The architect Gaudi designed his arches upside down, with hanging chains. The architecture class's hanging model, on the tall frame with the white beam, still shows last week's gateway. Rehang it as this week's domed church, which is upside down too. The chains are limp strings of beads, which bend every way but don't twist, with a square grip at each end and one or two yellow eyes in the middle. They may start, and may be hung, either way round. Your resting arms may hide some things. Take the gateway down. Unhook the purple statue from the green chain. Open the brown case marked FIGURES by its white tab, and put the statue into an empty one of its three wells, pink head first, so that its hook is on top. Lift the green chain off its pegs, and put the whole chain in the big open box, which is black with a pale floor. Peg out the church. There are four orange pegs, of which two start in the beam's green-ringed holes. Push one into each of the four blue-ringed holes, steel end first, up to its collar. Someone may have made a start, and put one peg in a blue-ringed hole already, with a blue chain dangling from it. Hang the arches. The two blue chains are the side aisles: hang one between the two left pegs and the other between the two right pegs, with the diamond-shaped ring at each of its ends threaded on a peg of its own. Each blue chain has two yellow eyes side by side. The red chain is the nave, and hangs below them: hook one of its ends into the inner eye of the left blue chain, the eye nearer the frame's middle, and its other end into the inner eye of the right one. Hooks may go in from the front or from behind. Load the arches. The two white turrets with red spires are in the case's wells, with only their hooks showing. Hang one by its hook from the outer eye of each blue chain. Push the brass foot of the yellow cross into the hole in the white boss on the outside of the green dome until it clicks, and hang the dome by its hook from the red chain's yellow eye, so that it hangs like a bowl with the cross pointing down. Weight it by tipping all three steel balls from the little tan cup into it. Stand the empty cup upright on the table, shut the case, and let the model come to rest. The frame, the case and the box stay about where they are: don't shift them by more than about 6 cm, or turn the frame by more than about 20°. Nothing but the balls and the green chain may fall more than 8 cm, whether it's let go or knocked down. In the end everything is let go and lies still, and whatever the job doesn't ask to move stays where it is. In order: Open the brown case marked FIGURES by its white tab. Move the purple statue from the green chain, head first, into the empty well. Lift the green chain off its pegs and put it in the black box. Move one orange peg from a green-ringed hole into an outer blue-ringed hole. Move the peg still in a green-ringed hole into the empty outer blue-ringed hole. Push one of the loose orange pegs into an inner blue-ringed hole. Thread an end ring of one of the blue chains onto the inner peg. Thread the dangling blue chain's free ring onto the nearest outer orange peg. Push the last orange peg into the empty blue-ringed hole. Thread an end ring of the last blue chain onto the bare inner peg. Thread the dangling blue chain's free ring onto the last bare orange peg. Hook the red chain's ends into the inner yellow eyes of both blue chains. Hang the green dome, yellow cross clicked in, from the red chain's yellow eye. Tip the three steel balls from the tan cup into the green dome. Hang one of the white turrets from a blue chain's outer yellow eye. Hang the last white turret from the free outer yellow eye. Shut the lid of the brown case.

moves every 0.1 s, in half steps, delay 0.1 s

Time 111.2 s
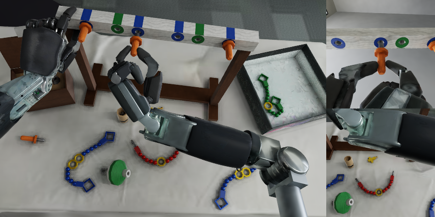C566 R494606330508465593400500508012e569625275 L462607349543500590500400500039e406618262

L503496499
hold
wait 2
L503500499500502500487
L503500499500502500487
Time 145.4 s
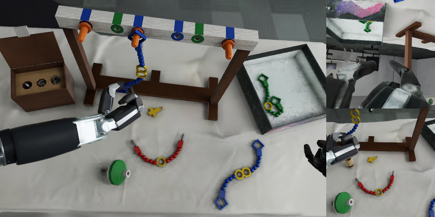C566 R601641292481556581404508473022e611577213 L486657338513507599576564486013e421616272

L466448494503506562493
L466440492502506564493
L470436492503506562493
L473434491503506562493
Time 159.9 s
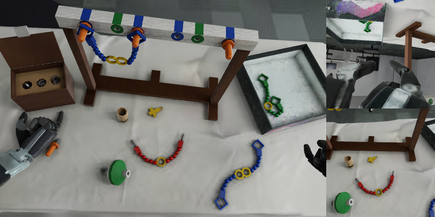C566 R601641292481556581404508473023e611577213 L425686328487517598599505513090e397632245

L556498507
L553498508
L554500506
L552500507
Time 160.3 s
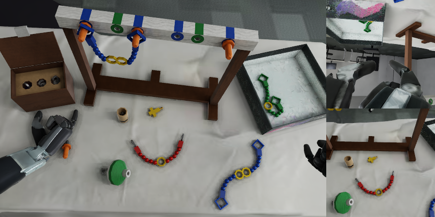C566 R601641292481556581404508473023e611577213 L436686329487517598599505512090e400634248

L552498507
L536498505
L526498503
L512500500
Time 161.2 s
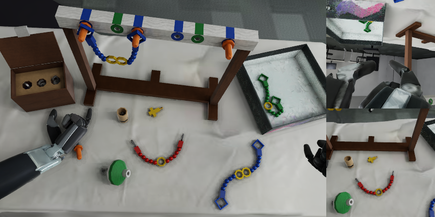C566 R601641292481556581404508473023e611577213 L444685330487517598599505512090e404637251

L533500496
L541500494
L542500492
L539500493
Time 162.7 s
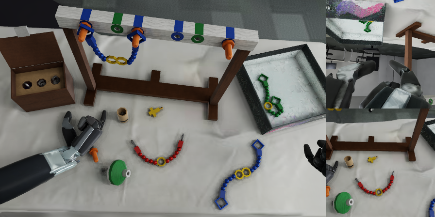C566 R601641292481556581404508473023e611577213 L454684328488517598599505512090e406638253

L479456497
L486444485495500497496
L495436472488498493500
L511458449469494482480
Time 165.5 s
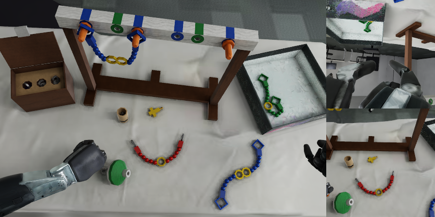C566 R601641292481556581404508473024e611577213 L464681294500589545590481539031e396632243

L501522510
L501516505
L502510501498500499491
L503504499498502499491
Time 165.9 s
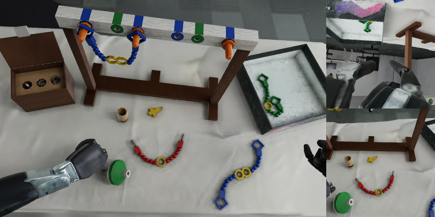C566 R601641292481556581404508473024e611577213 L464685295500590544590481540025e397634244

hold
hold
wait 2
L502502501500500500491
L502502501500500500491
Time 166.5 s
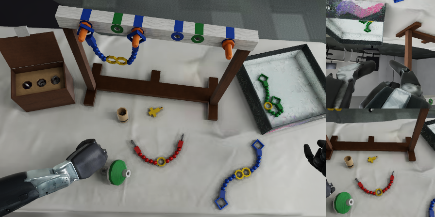C566 R601641292481556581404508473024e611577213 L464685295500590544590480539019e397634244

hold
hold
hold
hold
L500500500500500500492
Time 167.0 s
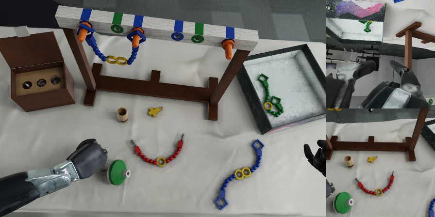C566 R601641292481556581404508473024e611577213 L464686295500590544590480539012e397634244

L500500500500500500492
L500500500500500500494
L500500500500500500494
L500500500500500500494
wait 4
L498488499
L497474501
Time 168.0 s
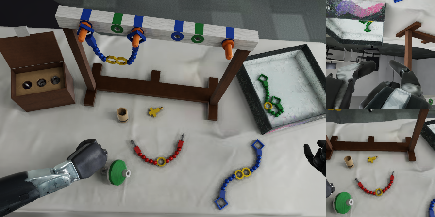C566 R601641292481556581404508473024e611577213 L464685295501590543590481539011e397633244

L501452505502500497494
L506436510505502491494
L517450519513508473494
L530468524520514454494
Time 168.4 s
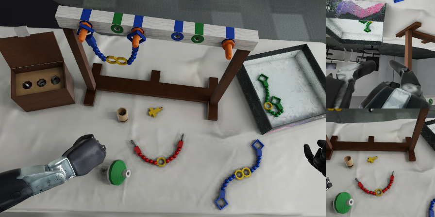C566 R601641292481556581404508473024e611577213 L466676296508589546589473537011e396631244

L532482525517512450494
L535486527517512450494
L535488527516512452494
L532490525516510456494
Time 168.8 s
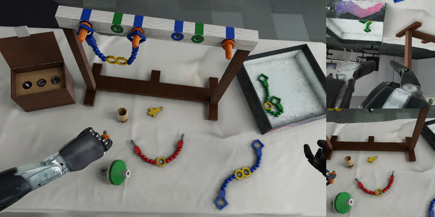C566 R601641292481556581404508473024e611577213 L474671302544571555575438521011e396635241

L525490521513508466494
L520494516509506473494
L514494512507504481494
L508498507504502489495
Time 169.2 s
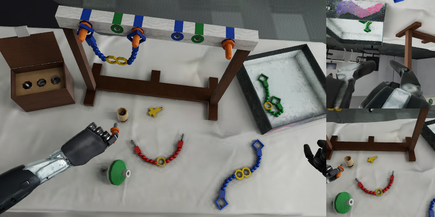C566 R601641292481556581404508473024e611577213 L479669306563553557559420510011e400641241

L502498504501502494495
hold
hold
hold
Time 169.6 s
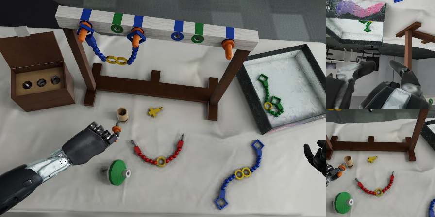C566 R601641292481556581404508473024e611577213 L480669306566550556556417508011e401642242

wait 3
R492496507500502507500 L506490501
R484490512501504514500 L511478504
R467478520501506531500 L525452510
R456470528501510542500 L532434512
R443462539502514552507 L545412514
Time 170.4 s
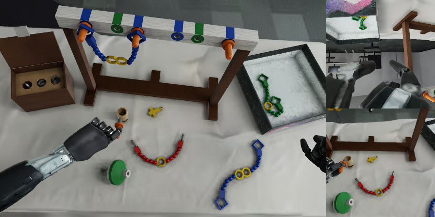C566 R596638295477553582403492478024e612579214 L483663308565551556556418509011e402641244

R433456544503516559507 L553398517
R430454545503516562509 L555390516
R430454545504516565508 L555390516
R430454545504516565510 L554390518
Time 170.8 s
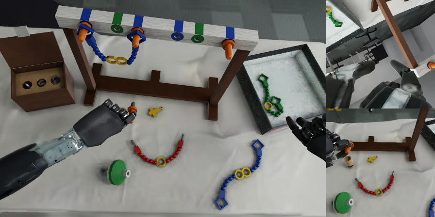C566 R583629305467538586414450490028e615586217 L493643312565551556556418510011e407638253

R428454544502516564508 L554390518
R428452544502516564509 L554392518
R428452544504516565508 L554392518
R427452543504516565510 L550398517
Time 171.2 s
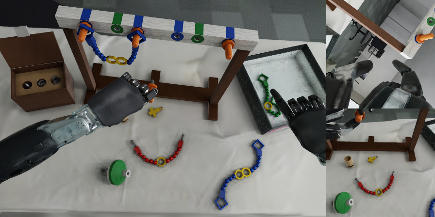C566 R567618316467518593451413499037e617602226 L506618316565551556556418509011e417630266

R427452543504516565508 L548406516
R432454546502516564509 L534436525
R433458547503514562507 L523460532
R451472557502506536505 L514486540
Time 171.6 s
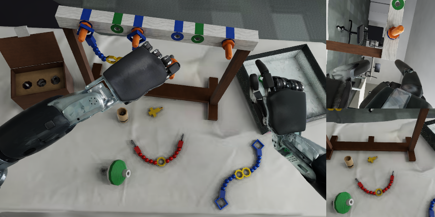C566 R555610324474503596490400501044e613618237 L513605320566550556556417508011e426624273

R465486565501500510500 L510498543
R479492557 L503504534
R482496547 L502502520
R488498532 L501500510
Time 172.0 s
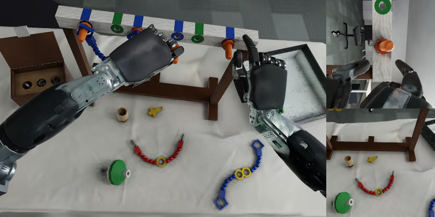C566 R549608336476500597500400500045e605626249 L514605328566550556556417509011e430622275

R492498521
R497500510500498500491
R496500502500498500491e495510501
Re496510500
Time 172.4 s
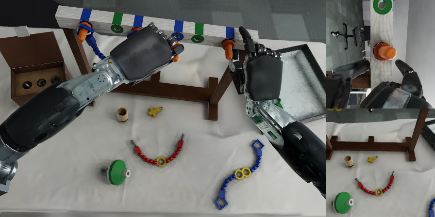C566 R548607340475500597500400500044e603626253 L514605328566550556556417509011e430622275

hold
hold
hold
R500500500500500500487
R500500500500500500487
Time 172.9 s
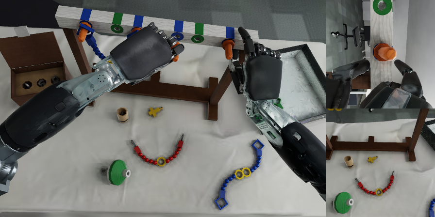C566 R548607340475500597500400500039e602628253 L514605328566550556556417508011e430622275

hold
hold
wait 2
R500500500500500500487
R500500500500500500487
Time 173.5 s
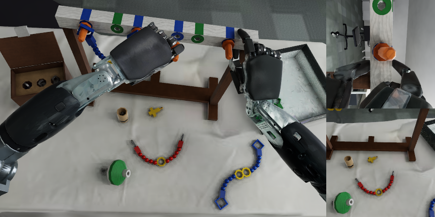C566 R548607340475500597500400500032e602628253 L514605328566550557556417508011e430622275

R500500500500500500488
R500500500500500500488
R500500500500500500488
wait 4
L501500503
L501500505
L500502507
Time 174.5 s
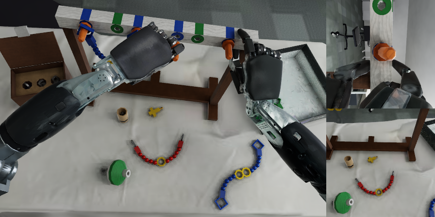C566 R548607340475500597500400500032e602628253 L515605329566550556556417508011e431621275

L499502509
L501502510
L502500508
L500500507
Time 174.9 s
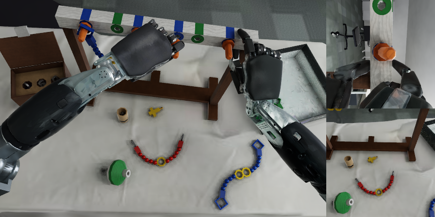C566 R548607340475500597500400500032e602628253 L515605331566550556556417508011e431621275

L499502509
L498502511
L498504511
L497504512
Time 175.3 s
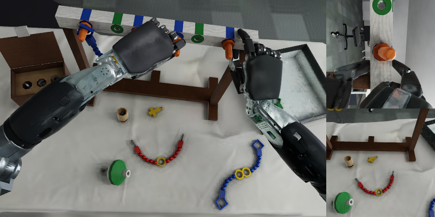C566 R548607340475500597500400500032e602628253 L515605332566550556555417508011e432621276

L497504512
L496504511
L497504510
L497504512
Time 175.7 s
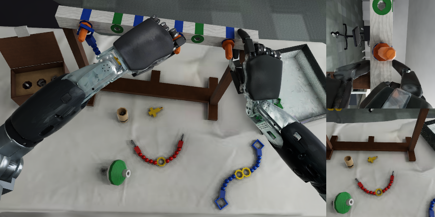C566 R548607340475500597500400500032e602628253 L516605333566550556555417508011e433621276

L497504512
L500500500500500500495
L500500500
hold
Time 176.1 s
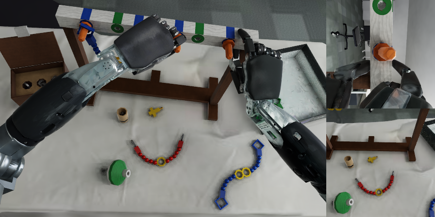C566 R548607340475500597500400500032e602628253 L516605334566550556556417507011e434620276

hold
L499500502501500503495
L499500502500500504495
L500500500500500507495
L498500499500500507495
L498500499500500507495
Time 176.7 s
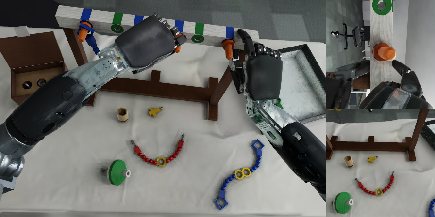C566 R548607340475500597500400500032e602628253 L516605334565552556558419507011e434619276

L498500503500500507495
L499502506500500507495
L499502506500500507495
L498500503500498507495
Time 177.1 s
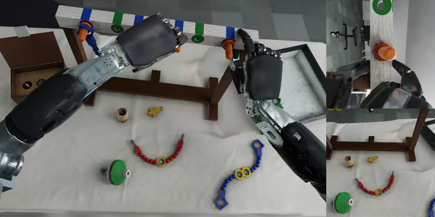C566 R548607340475500597500400500032e602628253 L516605334563555555562422506011e434618277

L497500501500498507495
L497500501501498505495
L497500501501498505495
hold
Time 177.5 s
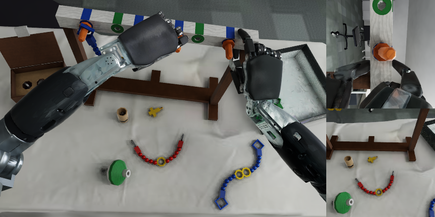C566 R548607340475500597500400500032e602628253 L516605334560557556566425506011e435617277

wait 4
L496502502
L497502505
L498502508
L500500500
L500500500500500500495
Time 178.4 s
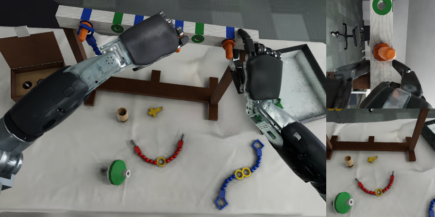C566 R548607340475500597500400500032e602628253 L516605334560558556567426506011e435616277

hold
hold
hold
hold
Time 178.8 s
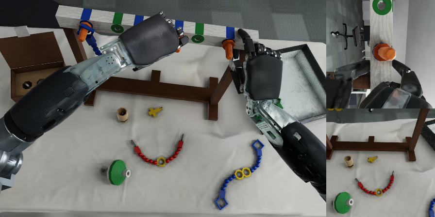C566 R548607340475500597500400500032e602628253 L516605334559558556567426505011e435616277

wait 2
L500500500501500503495
L500500500500500504495
L500500500500500507495
L499500502500502507495
L499500502500502507495
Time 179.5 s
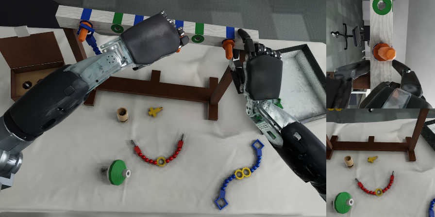C566 R548607340475500597500400500032e602628253 L516605334558560555570429504011e435615277

L501500503500500507495
L500500500500500507495
L501500498500500507495
L501500498500500507495
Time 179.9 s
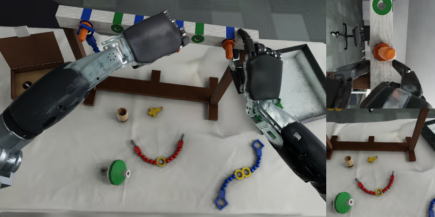C566 R548607340475500597500400500032e602628253 L516605334555562555573432504011e435614278

L501500503500500507495
L500502504500502507495
L501502503500500507495
L500500500500500507495
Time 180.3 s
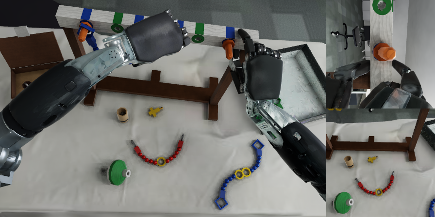C566 R548607340475500597500400500032e602628253 L516605335553565555577436503011e436612278

hold
hold
L501500498
hold
